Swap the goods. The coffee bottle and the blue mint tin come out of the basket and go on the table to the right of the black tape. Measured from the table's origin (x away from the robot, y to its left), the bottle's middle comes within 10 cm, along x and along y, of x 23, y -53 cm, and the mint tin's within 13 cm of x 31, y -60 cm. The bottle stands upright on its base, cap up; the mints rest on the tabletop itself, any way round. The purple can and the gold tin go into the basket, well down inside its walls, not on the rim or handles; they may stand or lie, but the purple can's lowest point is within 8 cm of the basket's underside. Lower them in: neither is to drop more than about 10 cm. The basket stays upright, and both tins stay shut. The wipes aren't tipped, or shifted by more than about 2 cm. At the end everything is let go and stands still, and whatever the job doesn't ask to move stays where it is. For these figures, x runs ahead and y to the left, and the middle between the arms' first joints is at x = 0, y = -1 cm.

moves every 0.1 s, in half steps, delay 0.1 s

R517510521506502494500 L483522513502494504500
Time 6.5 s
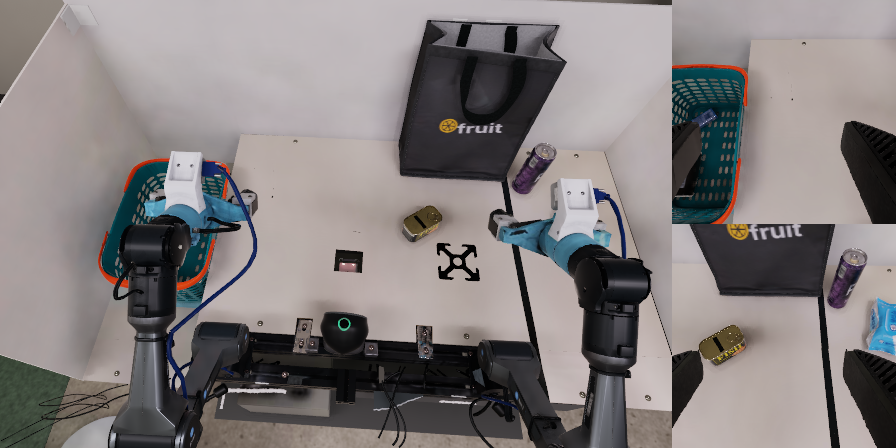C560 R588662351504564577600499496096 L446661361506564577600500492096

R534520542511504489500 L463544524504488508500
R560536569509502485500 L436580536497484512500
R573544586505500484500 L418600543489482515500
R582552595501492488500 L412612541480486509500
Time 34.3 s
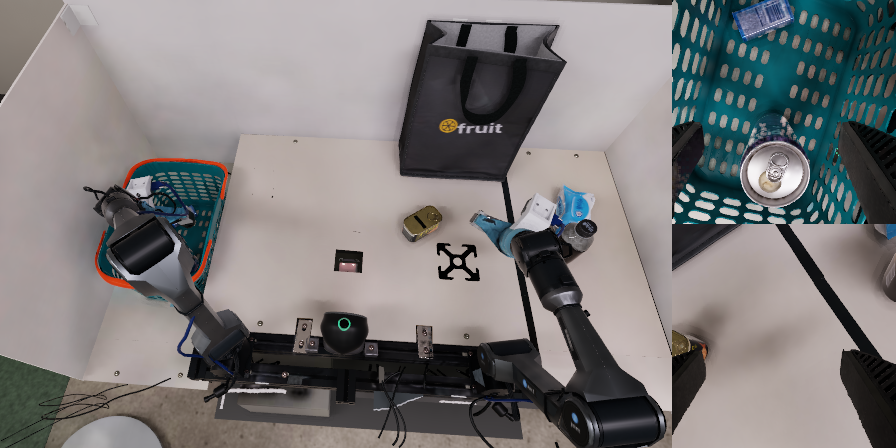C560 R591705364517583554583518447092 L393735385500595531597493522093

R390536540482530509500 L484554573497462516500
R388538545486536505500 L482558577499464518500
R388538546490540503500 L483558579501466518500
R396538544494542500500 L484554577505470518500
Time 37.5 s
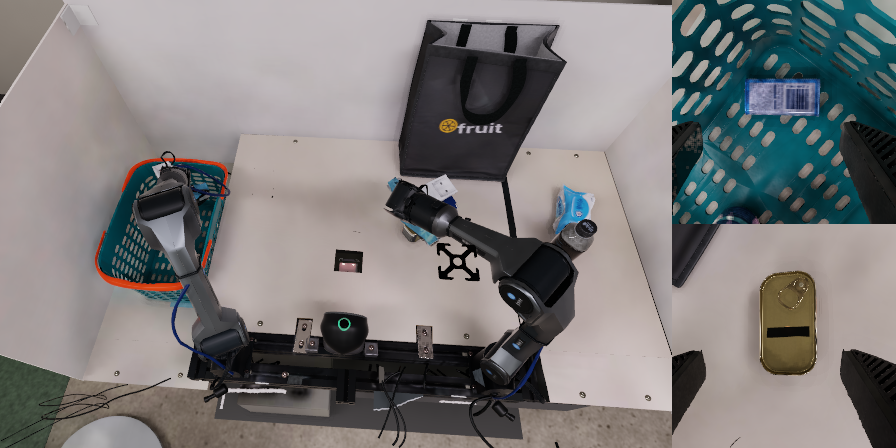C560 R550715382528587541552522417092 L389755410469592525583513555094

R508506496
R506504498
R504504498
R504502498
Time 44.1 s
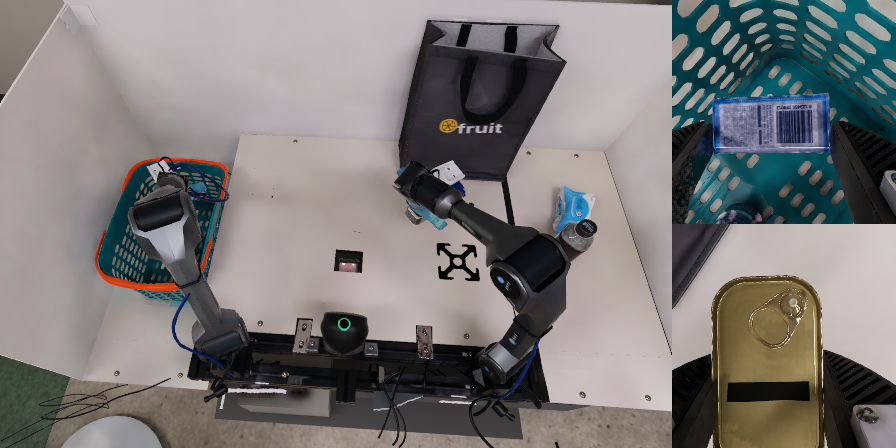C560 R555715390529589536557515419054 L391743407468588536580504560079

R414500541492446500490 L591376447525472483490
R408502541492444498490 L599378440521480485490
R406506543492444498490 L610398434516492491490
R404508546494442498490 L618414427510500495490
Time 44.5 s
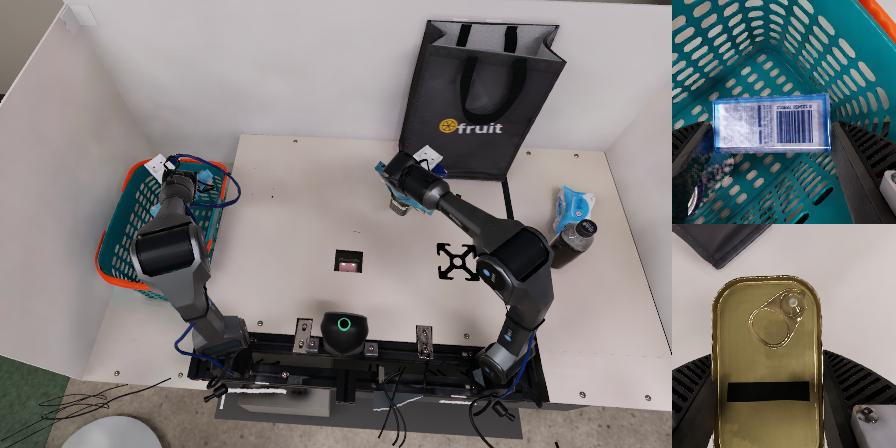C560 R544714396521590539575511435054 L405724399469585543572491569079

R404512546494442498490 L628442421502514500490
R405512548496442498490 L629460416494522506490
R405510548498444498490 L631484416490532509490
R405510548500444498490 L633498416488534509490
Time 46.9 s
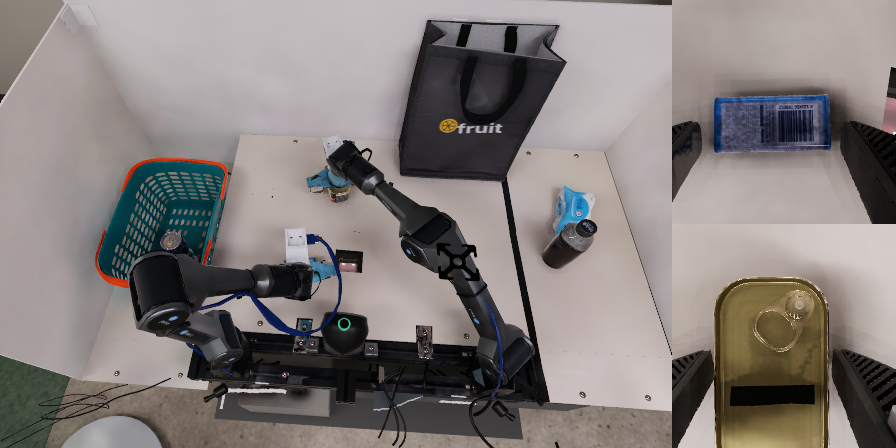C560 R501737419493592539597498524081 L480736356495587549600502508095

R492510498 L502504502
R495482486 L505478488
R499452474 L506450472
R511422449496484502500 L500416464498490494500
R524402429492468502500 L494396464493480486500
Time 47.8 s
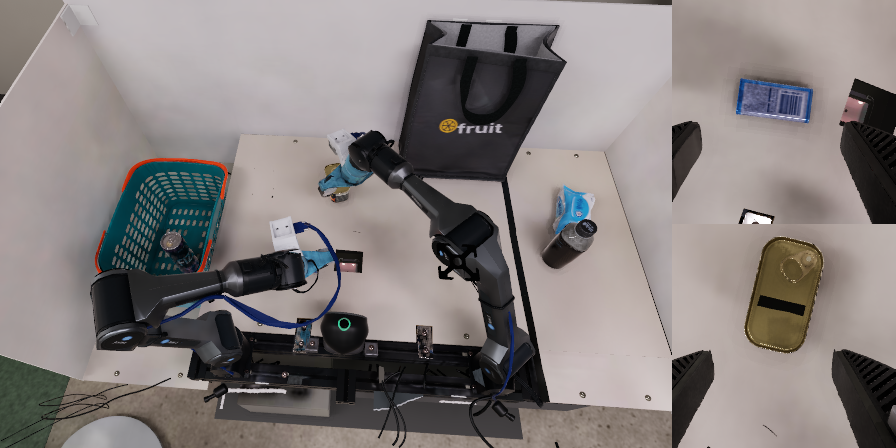C560 R507718405481593531586501551081 L479717351500590543596488526095

R531504450503436518500 L491470553490454469500
R525504448505440520500 L496474562490454469500
R515506441509446525500 L509476580490454467500
R508510435512450527500 L517480593490452467500
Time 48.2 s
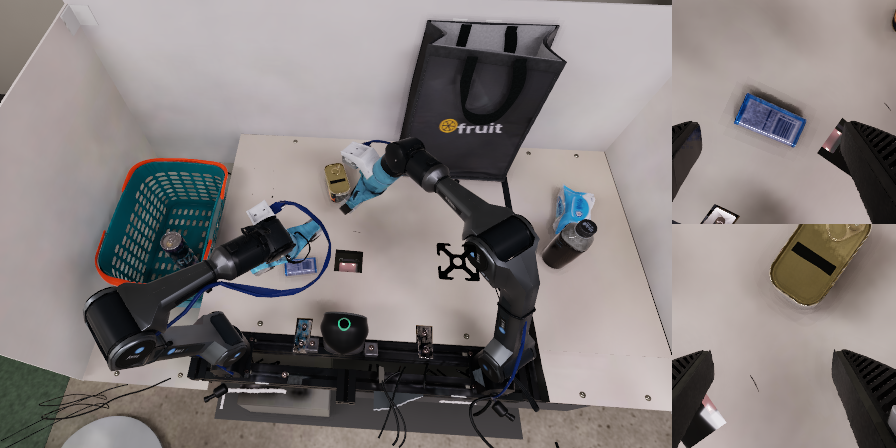C560 R514718393462591519558508581081 L476712360504593537578475557095

R496514424514456531494 L530484610488458469495
R487514417514462533494 L537488624488462469495
R471516408518460531495 L554494637491486482500
R458518402520458527500 L567502646494506496500
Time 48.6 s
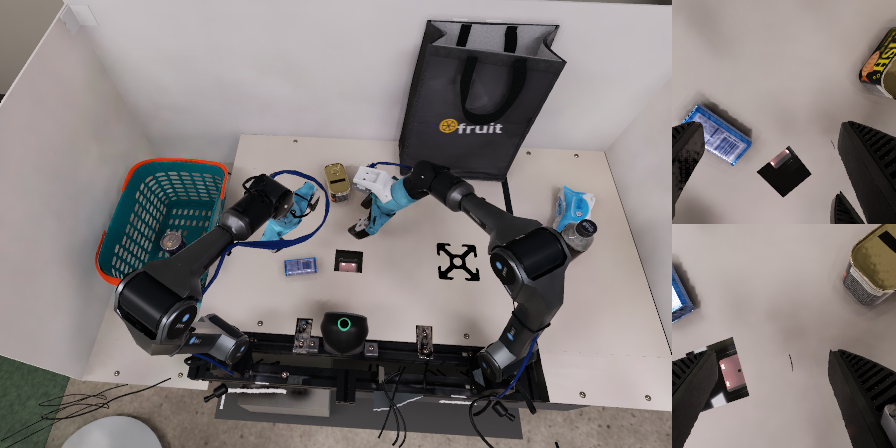C560 R513720378443581511533510594075 L481710378511595530559469575091

R449518411521460521500 L572510636501532516500
R439516419519460515500 L569520618504548530500
R440512435513466511500 L555526591508554540500
R445508449509472510500 L550528573515556545500
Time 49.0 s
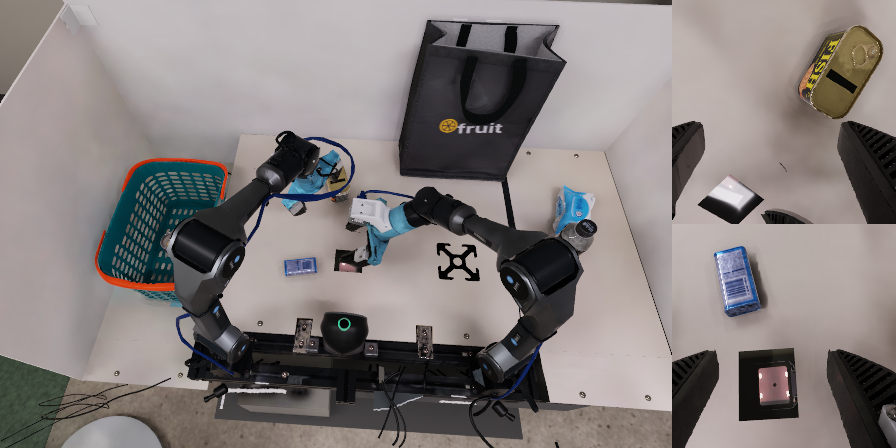C560 R506722365434575505511503599074 L492712397509595529574474563091

R452508463500478508500 L539526556517552547500
R458512470496480504500 L533524548519548547500
R467512484494486502500 L522518535518538541500
R471506488492488502500 L516514527516530535500
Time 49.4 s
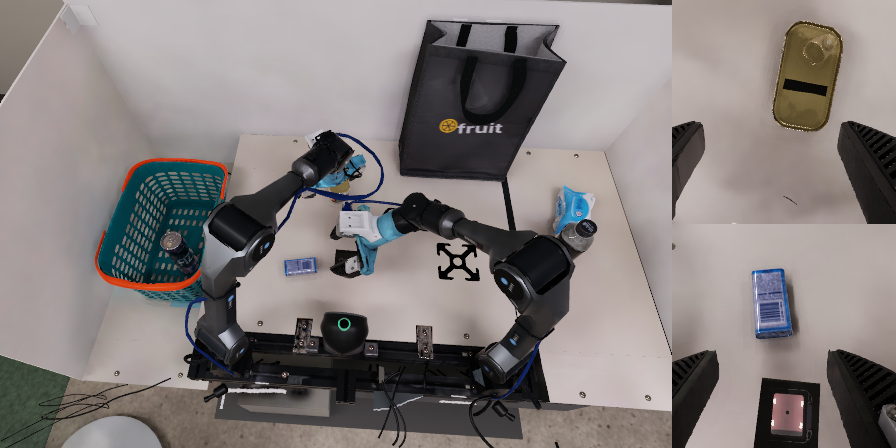C560 R498722359431573498496499600074 L499717406494593538594492533091

R481506491492492502500 L507508520511518521500
R490508493494496502500 L503504516507508512500
R496510492 L501502512504504506500
R498510494 L501502510
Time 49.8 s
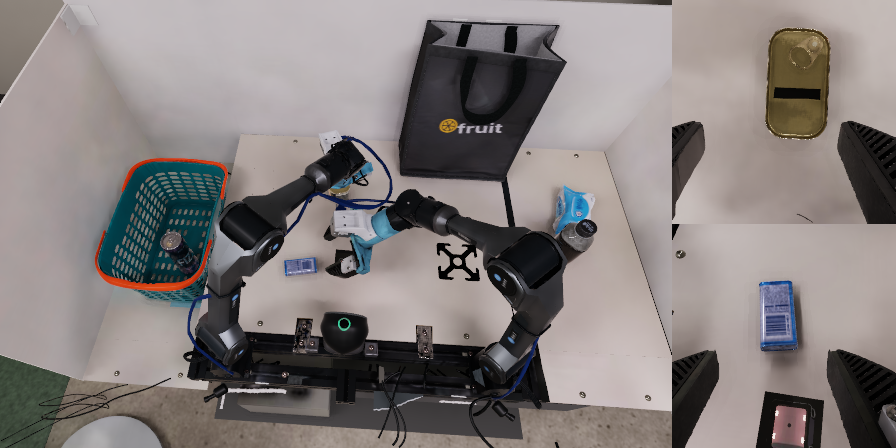C560 R496722359431572495493500600074 L500718407490590542597499526091

R498510494 L503502510
R498510494 L503502510
R498510494 L503502510
R498510494 L503502510
R498510494 L502504508
R498508494 L503502510
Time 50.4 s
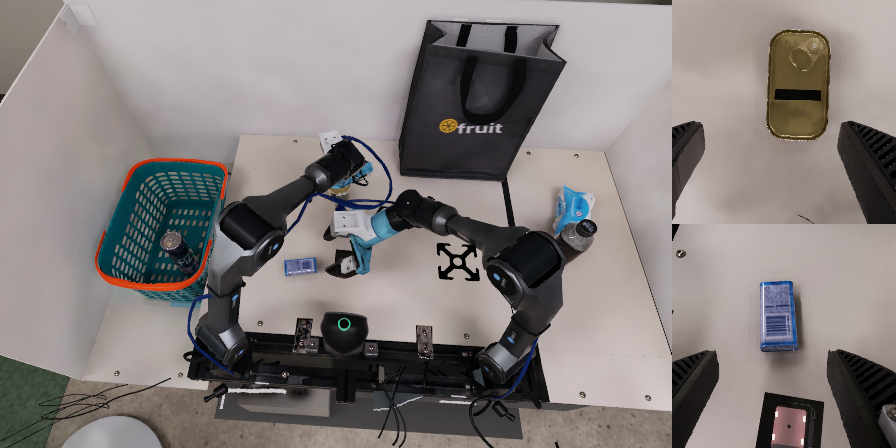C560 R496722359430572494492500600074 L500718407489590542597500526091

R500506496 L504502508
R500504496 L504502506
R502504496 L504500506
R502504496 L502500506
R502504496 L502502506
R502504496 L502502506
R500504496 L502502506
L502502506
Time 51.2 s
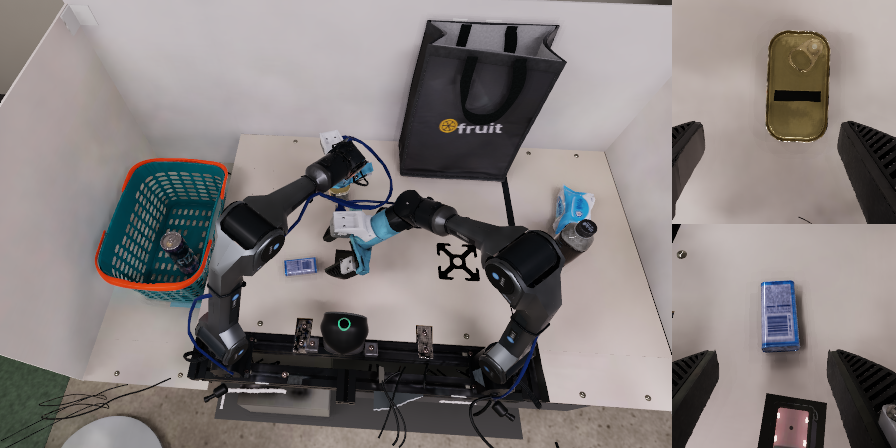C560 R496723358430572494493501600074 L500718407489590542597500525091

L502500506
L502500506
L504500504
L504500504
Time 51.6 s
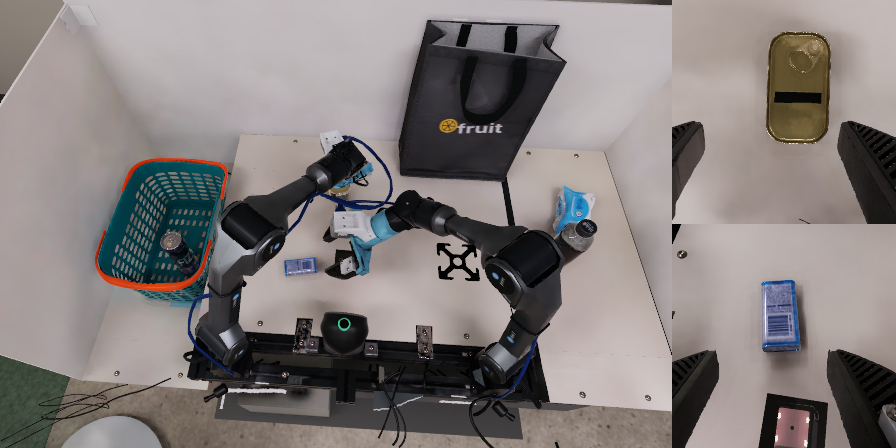C560 R496723358430572494493502600074 L500718408489590542597500525091

L502500504
L502500504
L502498504
R494506496494504500500 L507498514492498492500
R486514493490510501500 L511496523483498485500
R460530502496502500500 L512524533479504487500
R439542514504492500500 L506554536480508493500
R431546520508490500500 L502572532486506497500
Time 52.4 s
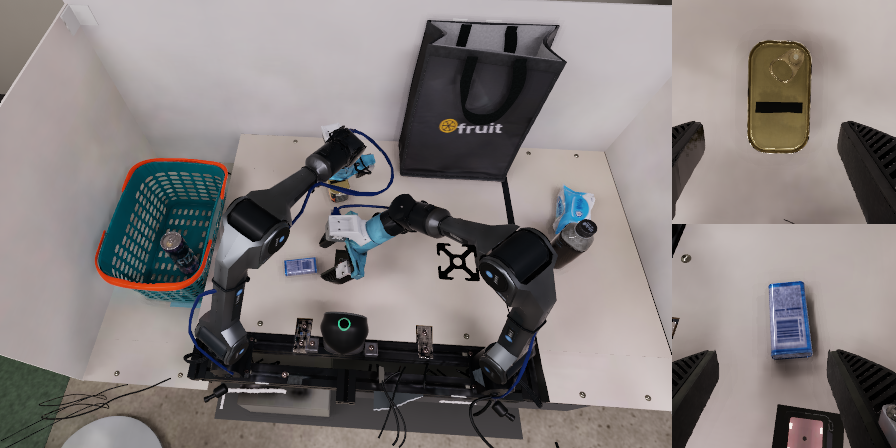C560 R491728356431572490492507599074 L503721413495593535597496523091

R435544520510494501500 L502574530492504498500
R445538515508498502500 L504562528
R453532513508502502500 L504552528
R463522514506502502500 L501540522
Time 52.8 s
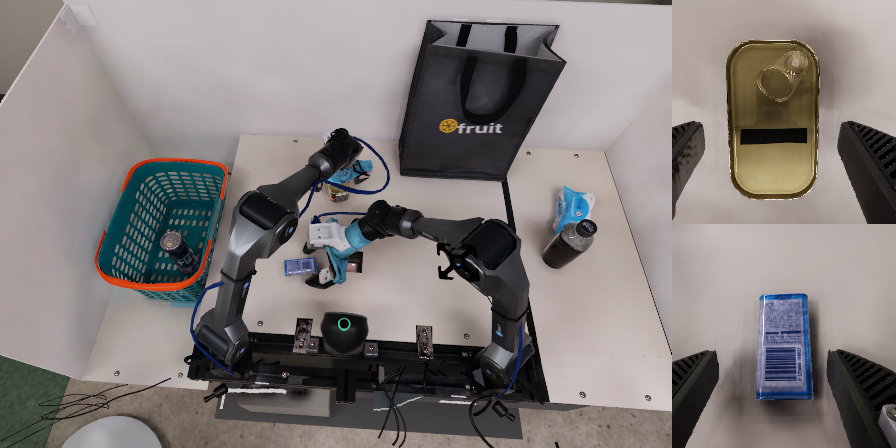C560 R482736356432572488488505599074 L503731416495595531598498521091

R469514514506502502500 L499534516
R481508513506502502460 L497524510500498498460
R491506513504502500460 L494516504500498498460
R499506510504502500460 L494510502498498498460
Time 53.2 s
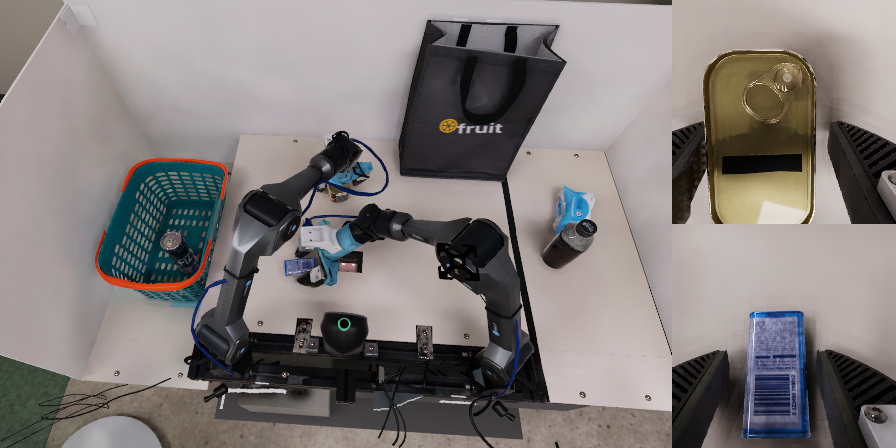C560 R478738357431571490488503599040 L503736418496595532598497521058

R500506506502502498461 L494508502498498500460
R500506506502500498462 L496506502500498498460
R500506506502502498462 L496506502500498498460
R500506506502500498462 L496506502498498498460
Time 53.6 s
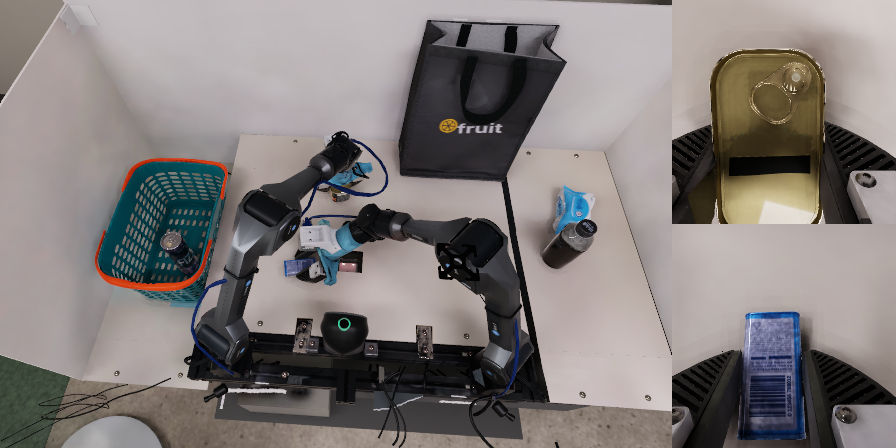C560 R478738357431571490488503599040 L503736418496595532598497521054

R500492506 L496484502
R500478506 L496462502
R500460506 L496432502
R500442506 L496404504
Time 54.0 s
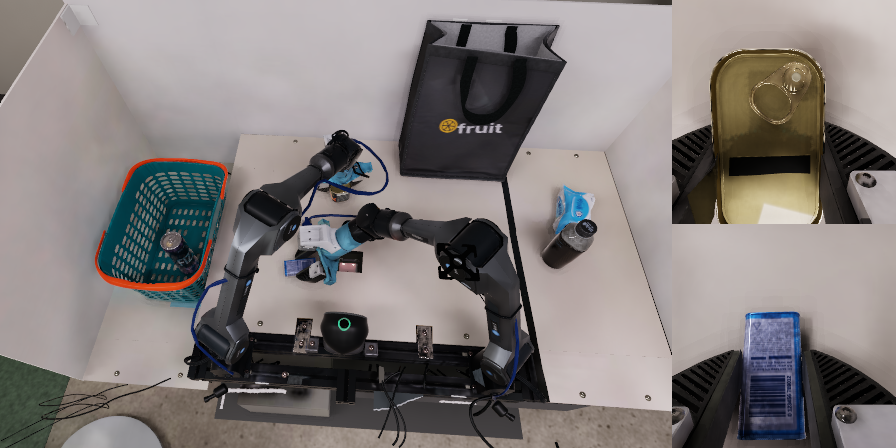C560 R478737357432572489489505599040 L503734418495595530598498521054

R498430506 L496394506508498496490
R496426508506500504490 L496394506514498491490
R496444508506500504490 L498422506512498491490
R496464508506500502490 L498450506510498493490
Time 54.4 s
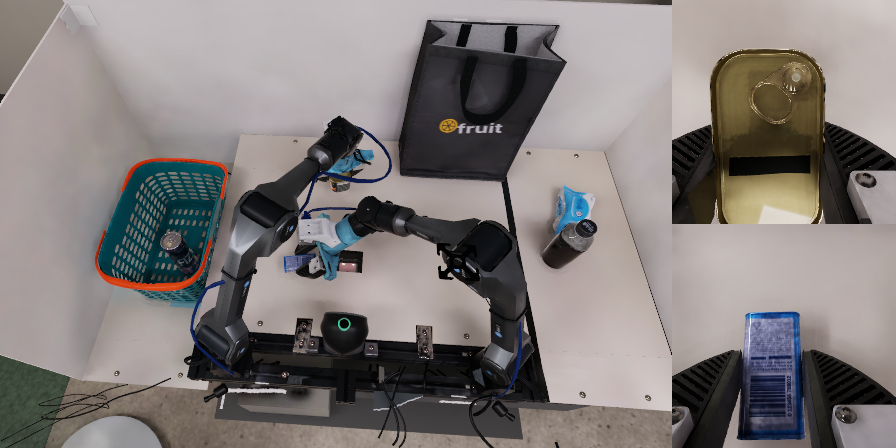C560 R478730357432572489489504599040 L503721418497594533598496521054

R496476508 L498468506506500496490
R496478508 L498476504
R496478508506500504490 L496478504
R496478508506500504490 L498478504
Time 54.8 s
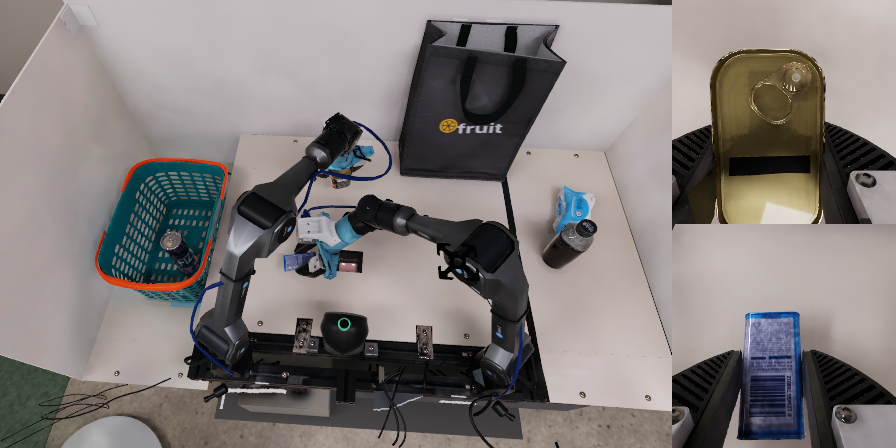C560 R478729357432573489489505599040 L503720418497594533598496521054

R496478508506500504490 L498478504
R496478508 L498478504
R496478508 L498478504
R496478508 L498478504
R496478508 L498478504
R496482508 L496478504
R498488506 L498480504
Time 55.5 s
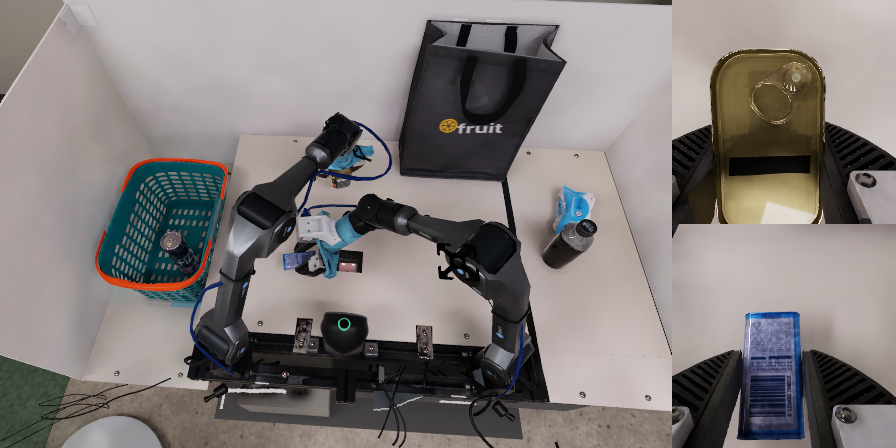C560 R478727357432572490489503599040 L503719419498594534598495521054

R498494506 L498486504
R498496504 L498490504
R498496506 L498492504
R498496506 L498492504
R498496504 L498492504
R498496504 L498490504
R498498504 L498490504
R498498504 L500492504
R498496504 L500492502
R498498506 L500492502
R498498506 L500492502
R500496506 L500492502
R531488516506514496490 L484484501
R562478526510528491490 L466476500502502500490
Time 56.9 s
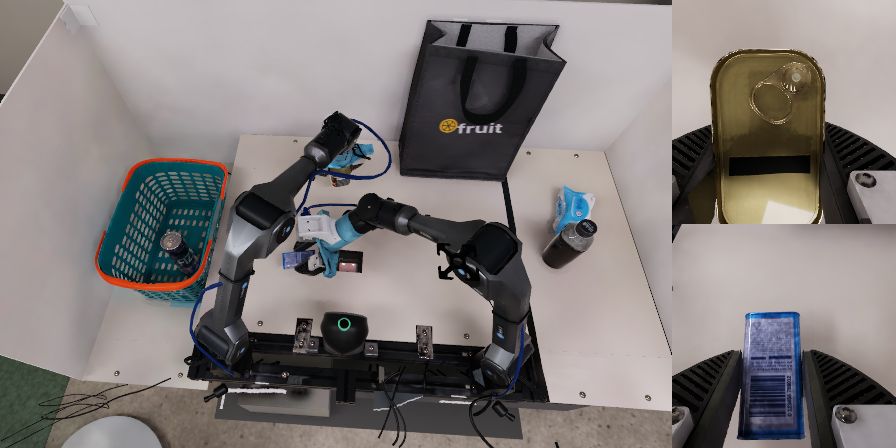C560 R478727357431572490489503599040 L503718419498594534598495521054

R609470544515546487490 L440472497502506502490
R640466562521558487490 L422474495500508506490
R660464571525566489490 L413478493498508508490
R666462573530566492490 L413478493496510508490
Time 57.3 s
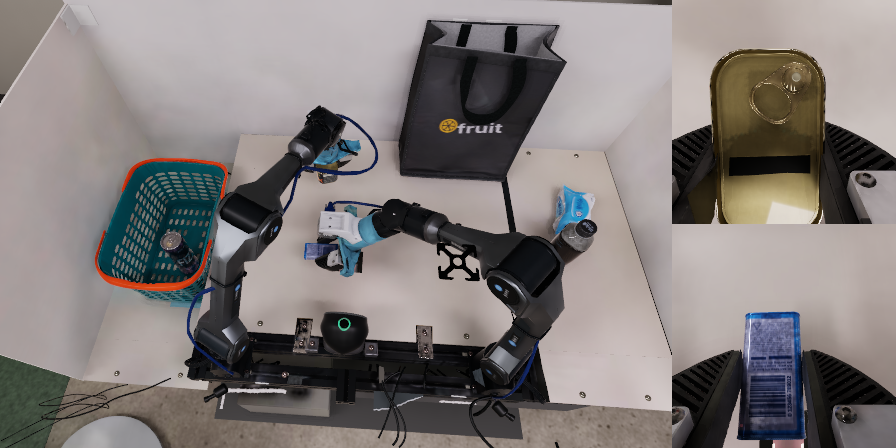C560 R494720361436576511511494599040 L493713418497594534598496518054

R666460571532564496490 L413484491494510508490
R666460569532562498490 L413490487492510508490
R666458567534560500490 L411496483493508510490
R668456564536560502490 L411500483495508510490
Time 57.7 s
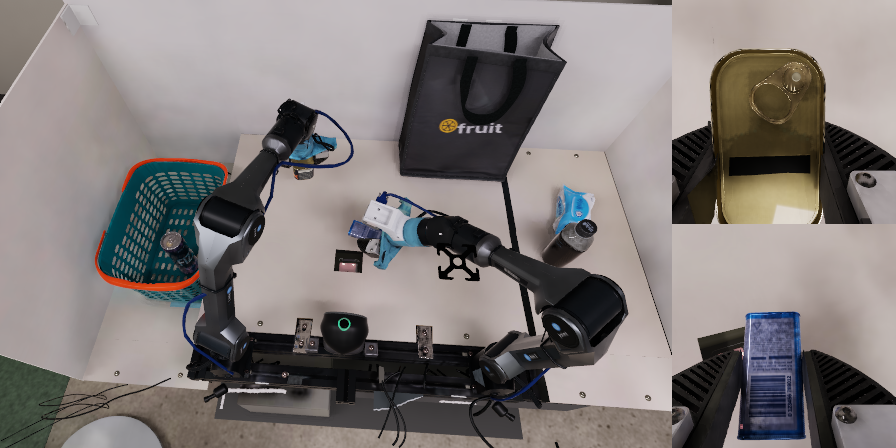C560 R524713372449572547547477585040 L476709417495594533599501513054

R668454560538560504490 L411500483495508510490
R668452556538558506490 L411500485495510510490
R667448552539558508490 L413498489494510508490
R667446548539556510490 L413500489494510508490
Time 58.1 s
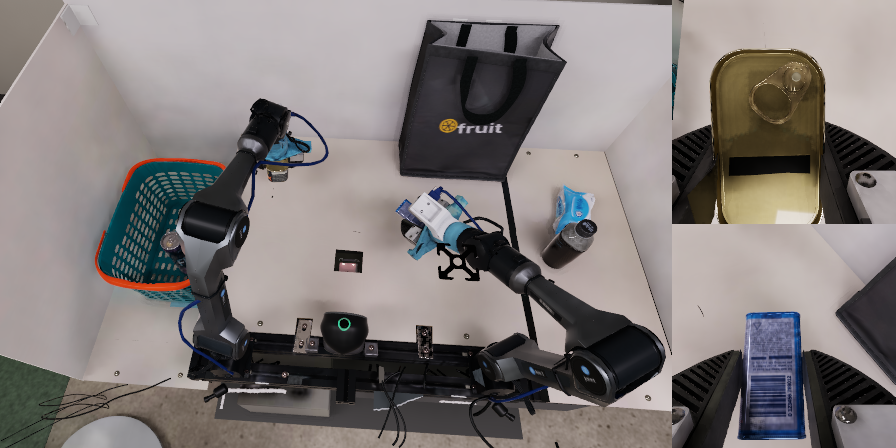C560 R552706380469560574571464560040 L461708414491595530599507508054

R669446542539556512490 L413502489494510508490
R668444538539556512490 L415504487496510508490
R664446531537554512490 L415506487496508508490
R611458522527532510490 L446504493498506504490
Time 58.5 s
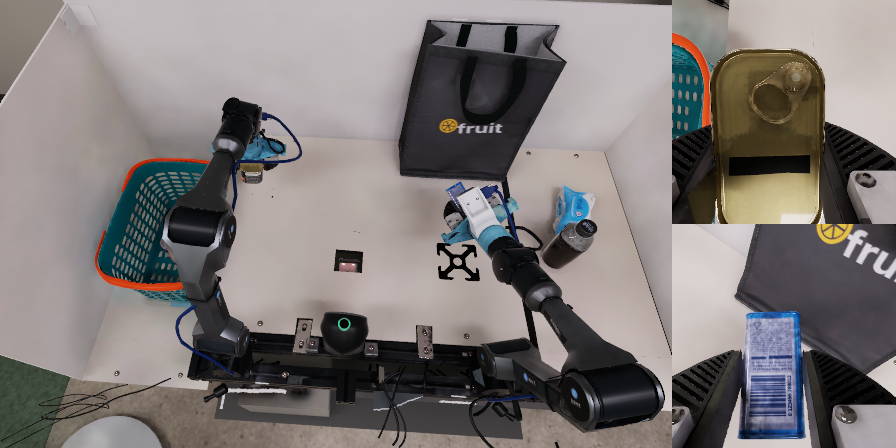C560 R580699386495544590589461525040 L446707412488595527599512503054

R611458518527530512490 L446504497500506504490
R627456515527534518490 L436506498502508504490
R651456511531540522490 L424510496502510504490
R657462507530538530490 L414514495502510504490
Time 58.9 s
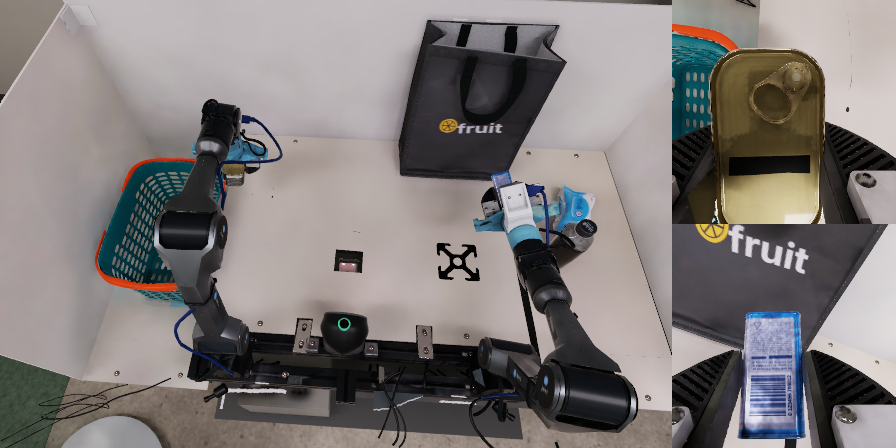C560 R600693388510532594593464502040 L437707411487595527599514500054

R659464505528534534490 L412518495502510506490
R658468499528528538490 L414524495502510504490
R658470493526524541490 L416530495504510502490
R655482479523522545490 L420542495504508500490
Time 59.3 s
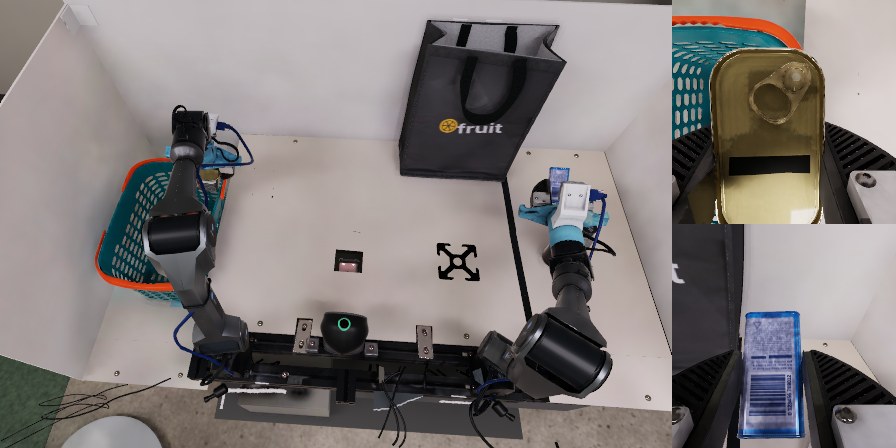C560 R628689387528522593596484475040 L421710409485595528598517495054

R654494469517520549490 L422552495504508498490
R643520448507520550490 L430568496502508494490
R634542432497518550490 L436582498501506490490
R613570417483520547490 L444598497501504488490
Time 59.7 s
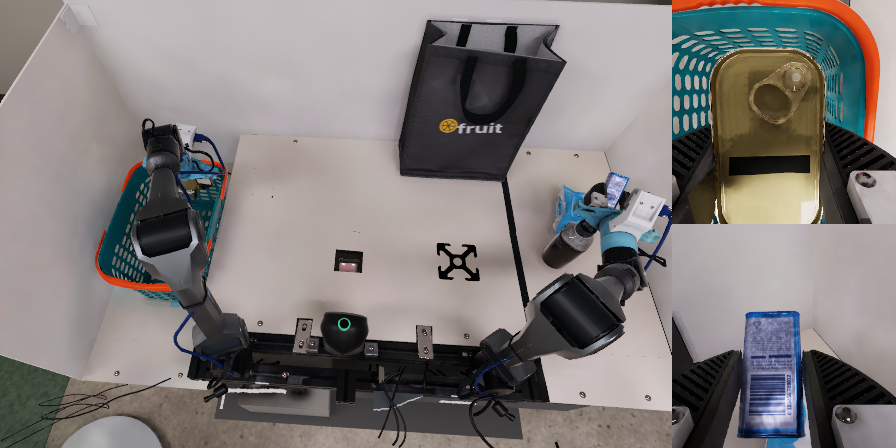C560 R658690379538526589589514458040 L406719406489595529599514490054

R599590408470522544490 L450606497501502486490
R579614405460526534490 L456614499503500484490
R572634402449530525490 L462620500503500484490
R559648406443534515490 L468630504503498486490
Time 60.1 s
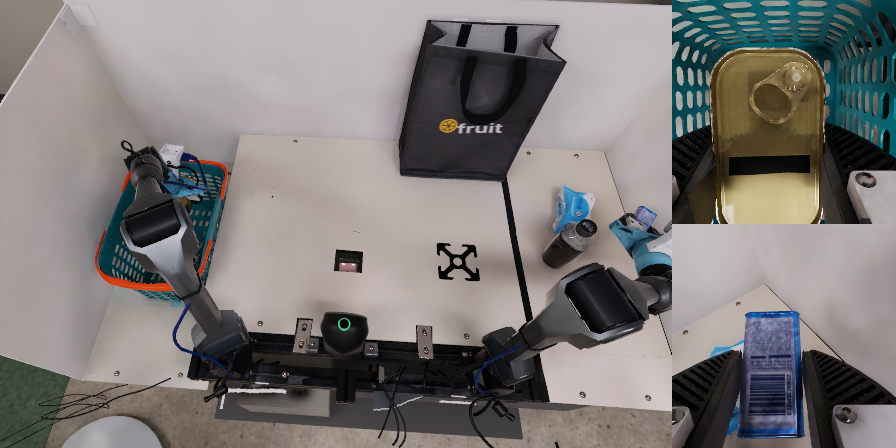C560 R673706364543550576579521442040 L398736405498596529599506489054

R551654411438536510490 L474636505503496488490
R532636434450528505490 L482630509503496490490
R513620455460518504490 L489620511502496494490
R501588478478508503490 L497598510
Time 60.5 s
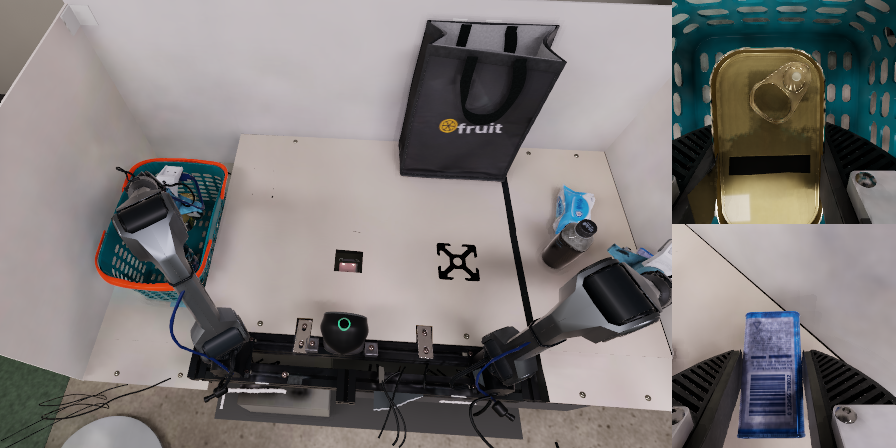C560 R679727352552570550567503426040 L395757405503595530599500490054

R499562490490504503490 L500580508
R498544496 L502564508
R498538498 L504556506
R496534498 L504546504
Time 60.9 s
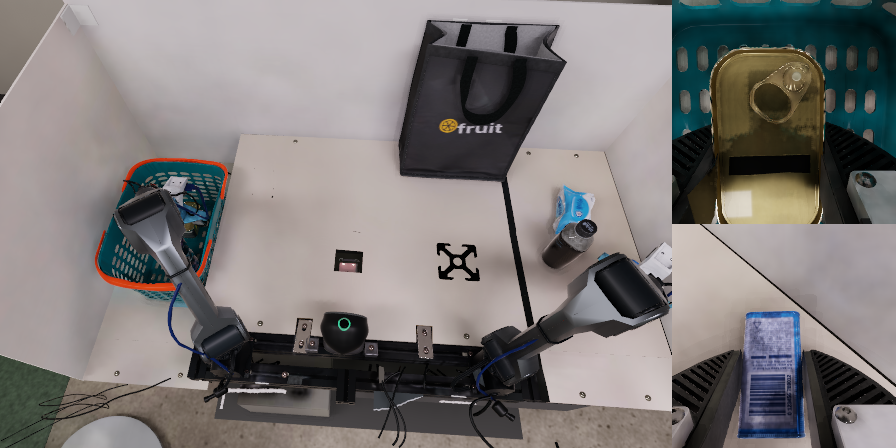C560 R680733351553571546566500424040 L394767406503595531600500490054

R494532498 L504538504
R494526500 L504526504
R492518502 L504516504
R492514502502498502527 L504510504502498498529
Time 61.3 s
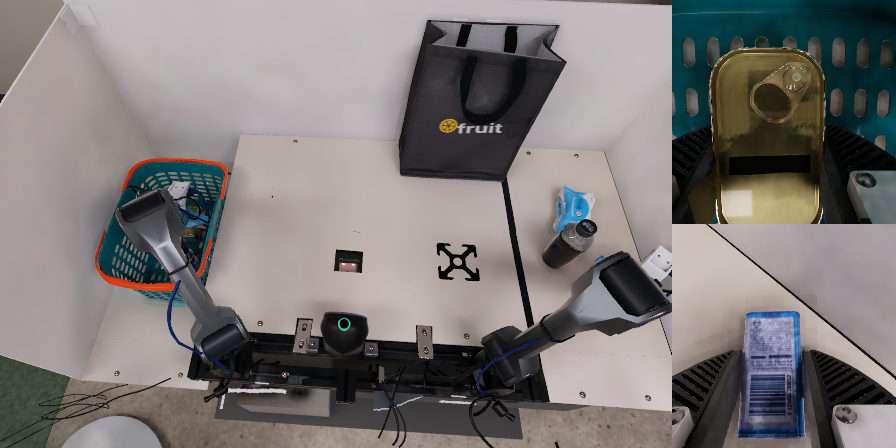C560 R680736350553572545565499424040 L394772406503595530600500491054

R492512504502498504527 L504510504502498498529
R492512504502498504522 L504510502500498498523
R492512504 L504510500498498498505
R492512504 L506512498
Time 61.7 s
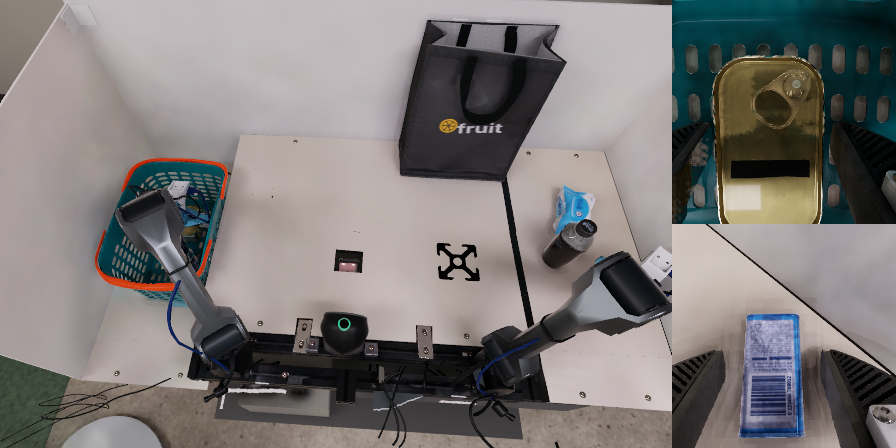C560 R680736350553572545565499424065 L394771408503595532600500491080

R492512504 L506514496
R492512504 L508514494
R484500495 L507498488
R473486488 L509482479
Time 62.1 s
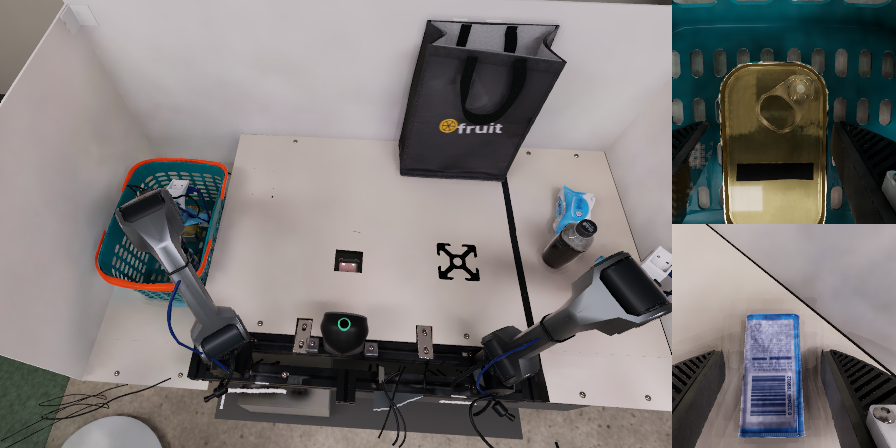C560 R680736350553572545565500424065 L394770408502595532600501491081

R461470478 L508462471
R456458468 L512450461496498496500
R450444461508506502500 L513428451494498494500
R444432459516512501500 L513410449494498494500
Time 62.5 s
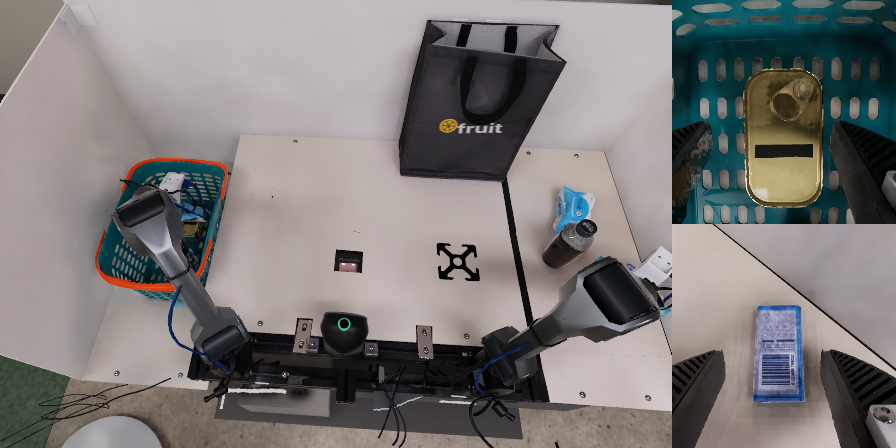C560 R674728346554571546565500424065 L393759407500594535599504490081

R452430467520514497500 L514392459494498492500
R465430476522512493500 L514384469494498492500
R481440489515504487500 L513380489496498494500
R494446498509496483500 L510376505
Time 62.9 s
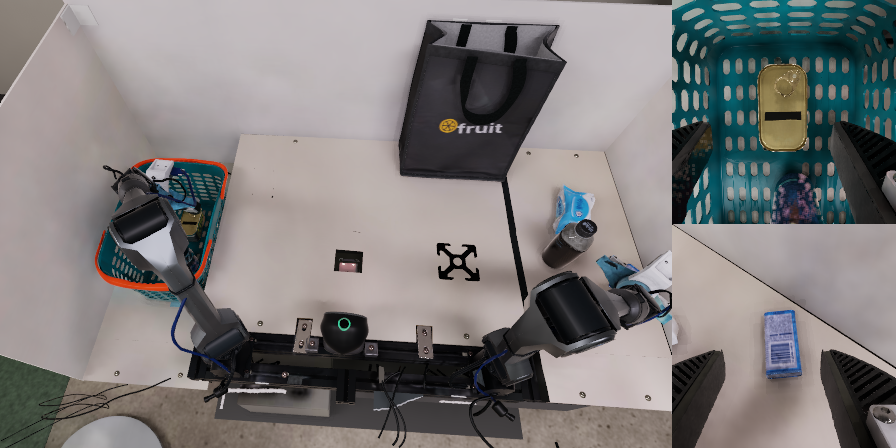C560 R668715342561562549560505420065 L393737403501594535599502490081

R504454504503492482500 L509384516498498496500
R508460508499488480500 L511394517498498496500
R510466507497490482500 L517420515
R512468507497490482500 L517442511496498496500
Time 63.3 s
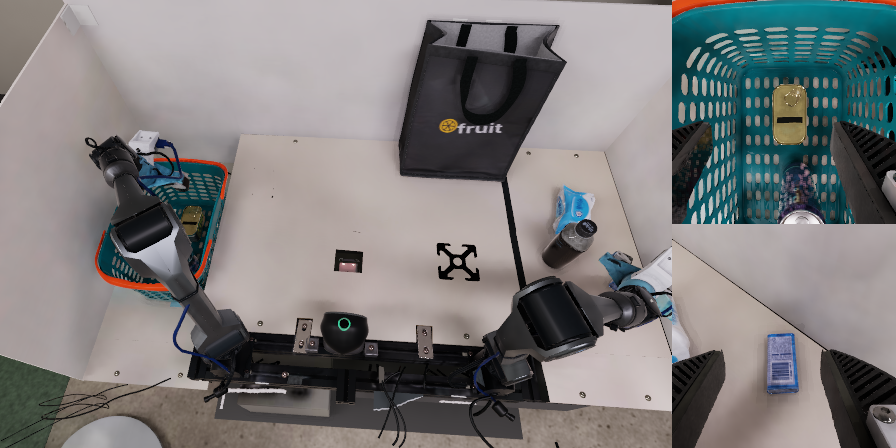C560 R669709343565556552563499422065 L392718407500593537599504491081

R510478505499494490500 L516476503496498496500
R506488504500496494500 L512498499496498496500
R504494502 L510512497496498494500
R504496502 L510514497496498494500
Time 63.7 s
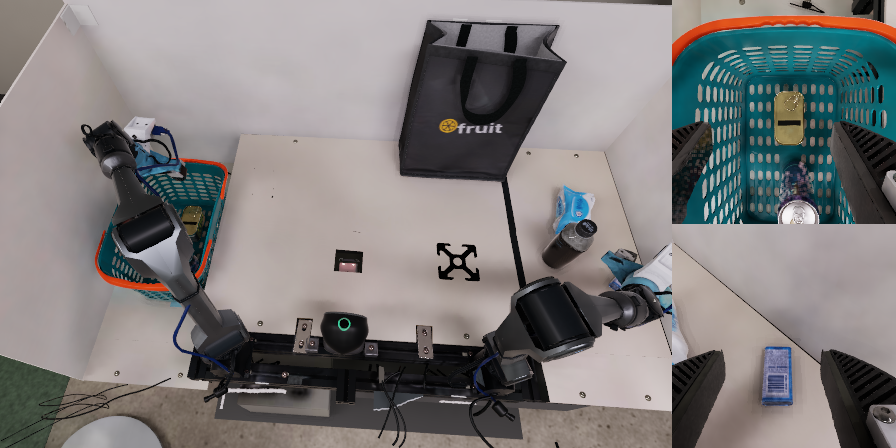C560 R670706343566553553565494425065 L392711409499593537600505491081

R502496500 L510514497496498494500
R502496500 L510514499496498494500
R502496502 L510514499496498496500
R502498502 L510514499496498496500
L510514499496500496500
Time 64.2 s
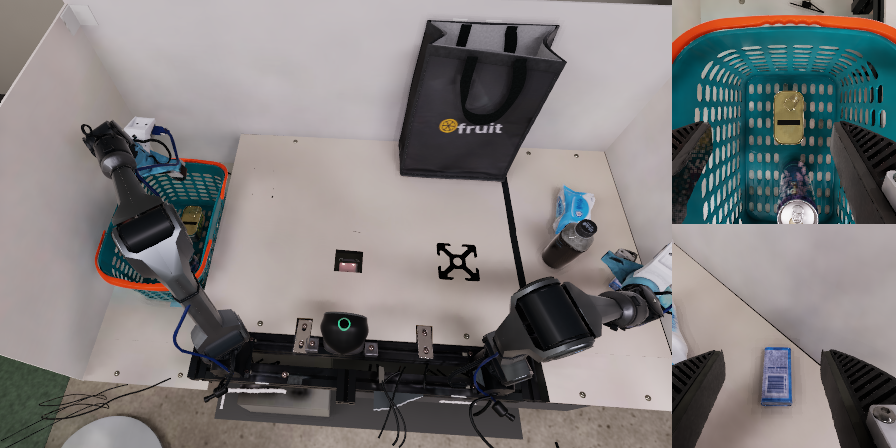C560 R670705343566553553565494425065 L392711409499593537600504492081

L508514500496500496500
L508514498496500496500
L508514498496500496500
L508514500496500496500
L508514500496500496500
L508514498496500496500
L508514498496500496500
